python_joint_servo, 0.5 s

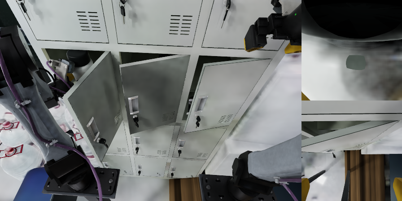R joints -12 76 98 -83 -5 -11, 275 -277 309, 48 -2 -88, -1 -100 1, 93. L joints 39 105 33 47 65 23, 368 332 97, 87 -46 -18, -47 -88 0, 81. Camera -143 25 525, 68 3 -73, 6 -100 2
right.servo_j([-0.216, 1.333, 1.705, -1.445, -0.089, -0.189])
right.gripper.move(0.093)
left.servo_j([0.675, 1.829, 0.570, 0.828, 1.128, 0.396])
left.gripper.move(0.081)

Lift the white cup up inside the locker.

left.servo_j([0.560, 1.964, 0.706, 0.942, 0.923, 0.241])
left.gripper.move(0.062)
